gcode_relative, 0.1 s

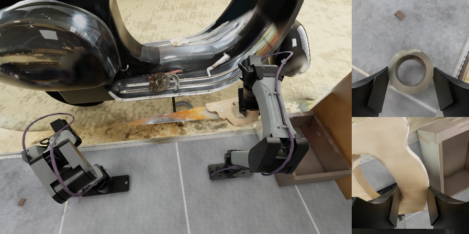R 172 -370 432, 17 -39 -90, -27 -90 34, 44. L 83 496 293, -39 80 -46, 88 47 7, 76. Camera -199 -3 1023, 55 -7 -83, -12 -99 0

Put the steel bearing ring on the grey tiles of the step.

T1 G91 G1 X1.4 Y12.2 Z-3.8 A1.0 B-0.7 C0.4 S0.0
T2 G91 G1 X-11.4 Y4.2 Z0.3 A0.1 B0.4 C2.3 S51.7
